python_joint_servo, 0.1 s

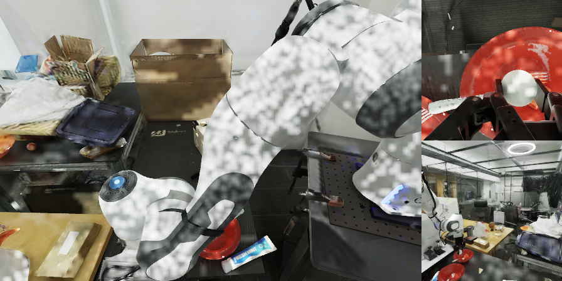R joints 45 64 -16 -85 20 146 93, 579 344 76, -1 -3 -100, 96 27 -1, 39. Camera 342 545 725, 24 -74 -63, -95 -31 0
arm.servo_j([0.789, 1.121, -0.282, -1.492, 0.356, 2.543, 1.618])
arm.gripper.move(0.039)

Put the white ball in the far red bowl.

arm.servo_j([0.739, 1.255, -0.255, -1.330, 0.368, 2.533, 1.615])
arm.gripper.move(0.000)
